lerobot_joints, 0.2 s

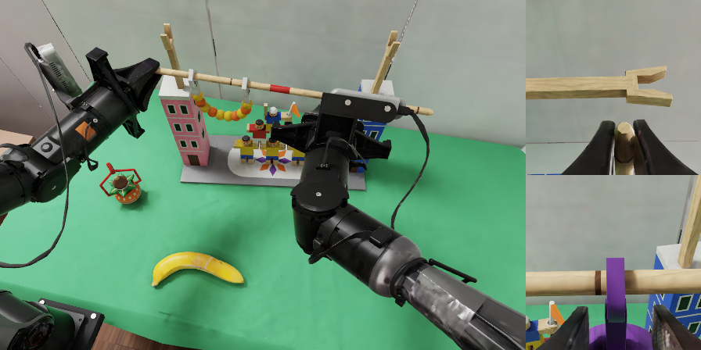R joints 54 88 -62 -83 52 100, 378 -97 307, 94 -1 -34, -1 -100 2, 34. L joints -12 71 -34 13 -34 -102, 379 194 339, 94 -34 0, 0 1 100, 10. Camera 10 -66 724, 49 11 -86, 21 -98 0
{"right_j1.pos": 53.8, "right_j2.pos": 87.8, "right_j3.pos": -62.1, "right_j4.pos": -82.9, "right_j5.pos": 51.7, "right_j6.pos": 100.2, "right_grip.pos": 34, "left_j1.pos": -12.4, "left_j2.pos": 71.0, "left_j3.pos": -34.2, "left_j4.pos": 13.3, "left_j5.pos": -33.5, "left_j6.pos": -101.6, "left_grip.pos": 10}

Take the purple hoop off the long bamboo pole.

{"right_j1.pos": 53.6, "right_j2.pos": 87.9, "right_j3.pos": -62.4, "right_j4.pos": -82.9, "right_j5.pos": 50.9, "right_j6.pos": 100.5, "right_grip.pos": 35, "left_j1.pos": -12.4, "left_j2.pos": 71.0, "left_j3.pos": -34.2, "left_j4.pos": 13.3, "left_j5.pos": -33.5, "left_j6.pos": -101.6, "left_grip.pos": 0}
